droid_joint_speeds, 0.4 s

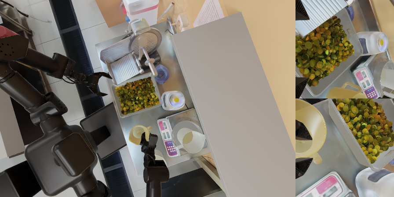R joints 82 -108 -69 -130 -99 48 -11, 331 -160 236, 16 39 -91, 73 -66 -16, 35. L joints -1 135 -53 -149 72 -21 3, 282 250 316, 48 -48 -73, -70 -71 0, 103. Camera 438 12 1362, 2 5 -100, 87 -49 0

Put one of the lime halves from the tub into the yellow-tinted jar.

[0.20, -0.84, -0.01, 0.26, 0.35, -0.31, 0.12, 0.65, 0.00, 0.00, 0.00, 0.00, 0.00, 0.00, 0.00, 0.00]
